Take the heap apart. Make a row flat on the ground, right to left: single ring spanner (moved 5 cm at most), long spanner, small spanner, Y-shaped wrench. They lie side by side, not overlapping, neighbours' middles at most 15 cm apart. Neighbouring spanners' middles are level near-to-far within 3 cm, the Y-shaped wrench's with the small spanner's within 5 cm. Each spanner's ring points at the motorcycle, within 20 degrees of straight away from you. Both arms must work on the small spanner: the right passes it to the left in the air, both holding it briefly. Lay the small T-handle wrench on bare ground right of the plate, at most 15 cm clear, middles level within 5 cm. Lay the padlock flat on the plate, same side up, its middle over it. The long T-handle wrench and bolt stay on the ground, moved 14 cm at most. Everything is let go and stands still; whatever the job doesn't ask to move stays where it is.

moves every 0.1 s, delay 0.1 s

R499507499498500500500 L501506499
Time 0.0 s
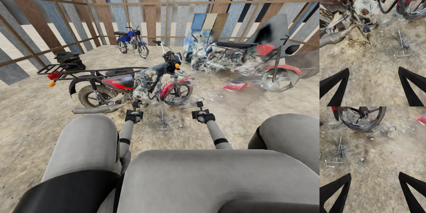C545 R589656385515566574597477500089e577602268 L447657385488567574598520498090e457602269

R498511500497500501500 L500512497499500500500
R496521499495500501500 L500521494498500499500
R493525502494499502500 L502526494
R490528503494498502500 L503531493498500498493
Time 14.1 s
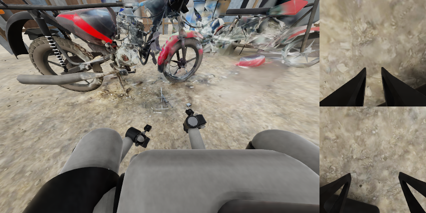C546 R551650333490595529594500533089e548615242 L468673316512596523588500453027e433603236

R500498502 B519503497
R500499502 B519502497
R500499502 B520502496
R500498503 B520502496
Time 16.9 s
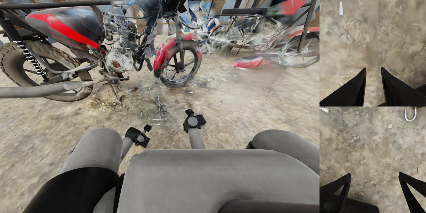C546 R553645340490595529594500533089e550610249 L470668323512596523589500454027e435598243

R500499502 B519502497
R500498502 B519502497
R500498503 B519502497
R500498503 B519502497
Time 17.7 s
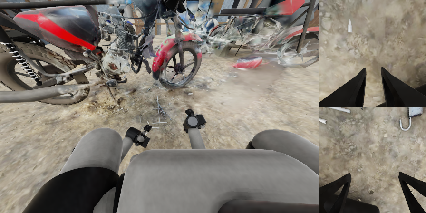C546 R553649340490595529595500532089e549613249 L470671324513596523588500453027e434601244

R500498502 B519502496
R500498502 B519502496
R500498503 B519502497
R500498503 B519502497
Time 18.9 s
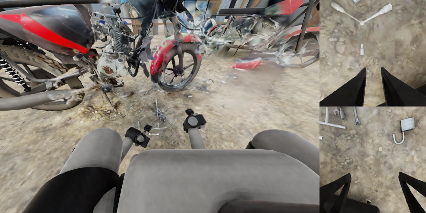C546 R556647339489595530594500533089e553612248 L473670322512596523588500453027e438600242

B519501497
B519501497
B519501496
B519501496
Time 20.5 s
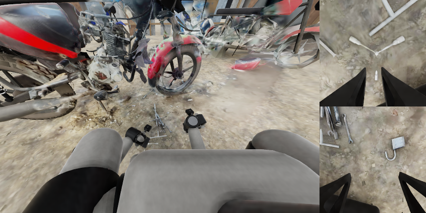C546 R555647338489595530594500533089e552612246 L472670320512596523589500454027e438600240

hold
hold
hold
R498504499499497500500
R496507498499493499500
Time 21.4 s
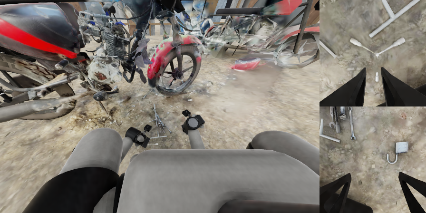C546 R551650337487596525585498552086e554612244 L472670320512596523589500454027e438600240

R488518491496481495491
R488520491495481495500
R489520492495481495494
R489519492496481495500
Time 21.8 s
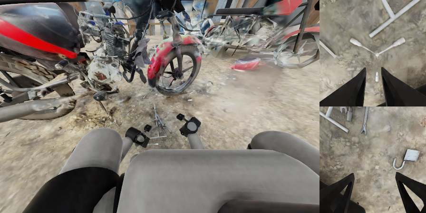C546 R546656335487598517568496573076e559611242 L472670320512596523589500454027e438600240

R490517493496481495494e525498503
R489518492496481495500e527497506
R492518493496481494494
R492518493496481494500
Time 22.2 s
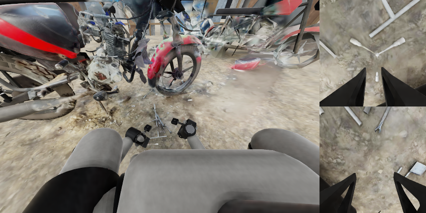C546 R541661333490599510546496588068e566610244 L472670320512596523589500454027e438600240

R491518493496481495494
R491518493496481495500
R493518493496482495494e523493515
R493518493496482495500e524492517
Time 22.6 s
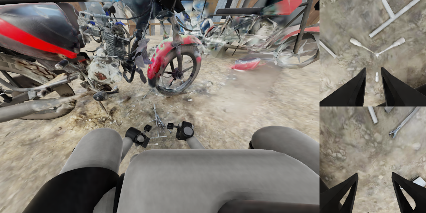C546 R536667330493600503521499598061e571609247 L472670320512596523589500454027e438600240

R500515496497482494494
R500514497497483494500
R498520496498490497500
R497524495499497499500e502499507
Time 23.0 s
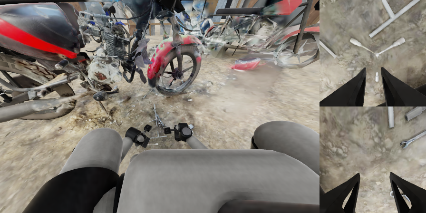C546 R534672330499600500499500600055e576606252 L472670320512596523589500454027e438600240

R498523495e501499507
R499516497
R502513499
R502513498
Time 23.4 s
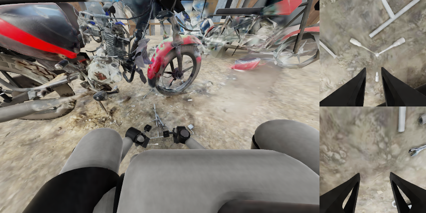C546 R533679328499600499498501600055e577606253 L472670320512596523589500454027e438600240

R501512499
R502512498
R501511498e501499505
R501511498e502499506
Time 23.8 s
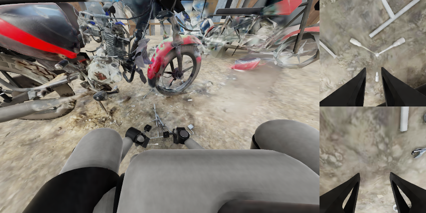C546 R533682328499600499499501600055e575606254 L472670320512596523589500454027e438600240

R503510499
R503507498
R503505497
R503504498
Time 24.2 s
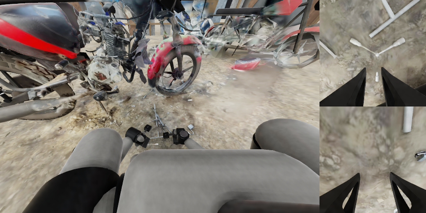C546 R533684328499600500499500600055e576606255 L472670320512596523589500454027e438600240

R503504497
R503504497
R503504497
R502504498
R502504498
R503503498
R502502498
R502502498
R502503498
R501503498
R501503499
R502502499
R502502499
R502502498
R502503498
R502503498
R502502499
R502502499
R502503498
R501502499
R501502499
R502502499
R503505498
R504507498499501499500
R503507497
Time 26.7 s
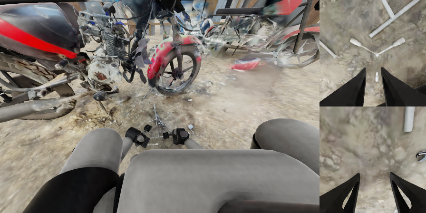C546 R534685328500600499499501600055e576606255 L472670320512596523589500454027e438600240

R501505498
R500504500
R500504500
R501504499
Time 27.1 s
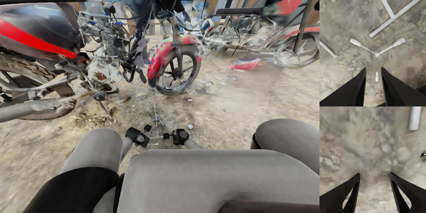C546 R534686328500600499499501600055e575606255 L472670320512596523589500454027e438600240

R501504500
R501505499
R500505499
R500504499
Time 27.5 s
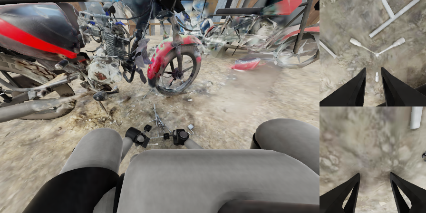C546 R534687328500600499499501600055e575606255 L472670320512596523589500454027e438600240

R500504500
R500505500
R500505499
R500500500
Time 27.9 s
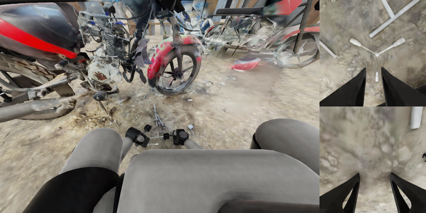C546 R534687328500600499500501600055e575606255 L472670320512596523589500454027e438600240

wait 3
R500499499
R500496499
R500497503
R501500506
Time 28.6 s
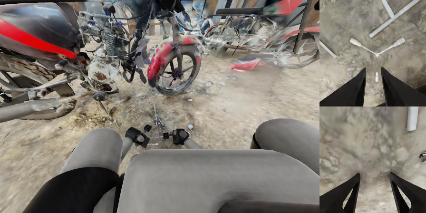C546 R533686328499600499500501600055e575606255 L472670320512596523589500454027e438600240

R501501506
R501502505500500500494
R500502506500500500494
R500502506
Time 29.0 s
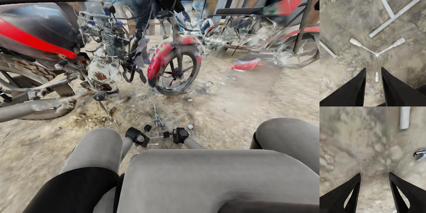C546 R534686331500600499500501600049e574606257 L472670320512596523589500454027e438600240

R499502507
R499501509
R500501508
R500502505
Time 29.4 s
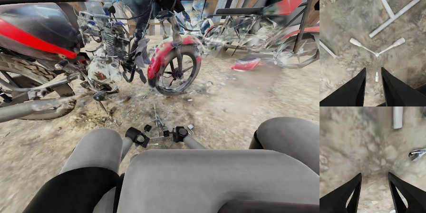C546 R534686333500600499500501600049e573606259 L472670320512596523589500454027e438600240

R499503501
R500504500
R499504500e501499504
R499504501
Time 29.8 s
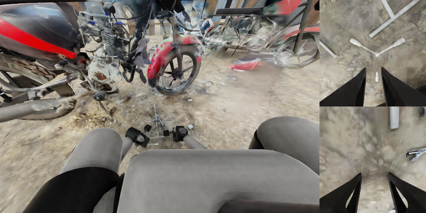C546 R534686334500600499500501600049e573606260 L472670320512596523589500454027e438600240

R500503501
R501504500
R501505499
R501505499
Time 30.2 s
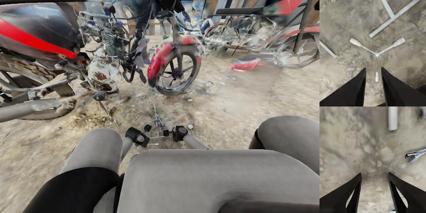C546 R534687334500600499499501600049e573605261 L472670320512596523589500454027e438600240

R501504499
R500504499
R500505499
R500500500
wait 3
R500498500
R500495500
R500495500
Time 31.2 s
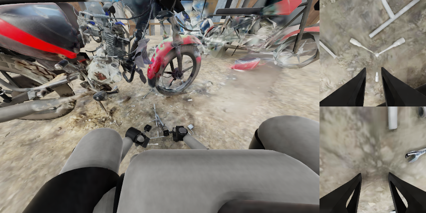C546 R534686334500600499500501600049e573605261 L472670320512596523589500454027e438600240

R501499496
R501502492
R499502490
R499503489499500500494
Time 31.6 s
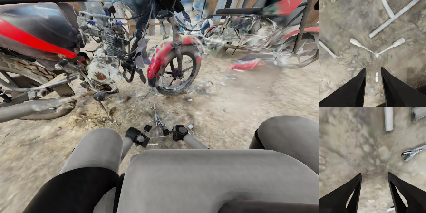C546 R533684335499600500500500600049e574605260 L472670320512596523589500454027e438600240

R499504487499500500494
R500504488
R500504489
R500503489
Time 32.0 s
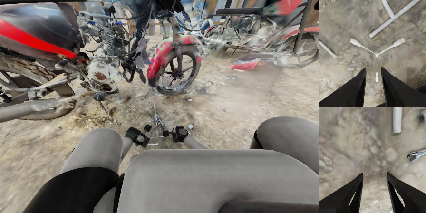C546 R533685331499600500500500600043e575605258 L472670320512596523589500454027e438600240

R499503490
R499504489
R500504489
R500503490
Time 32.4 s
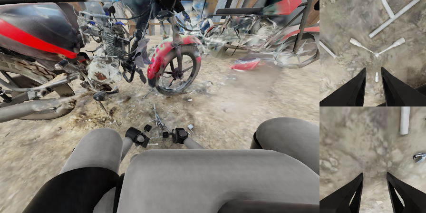C546 R532685329499600500500500600043e575605257 L472670320512596523589500454027e438600240

R500503490499499499494e505500498
R499503489499499499494e505500498
R500503490
R500501494
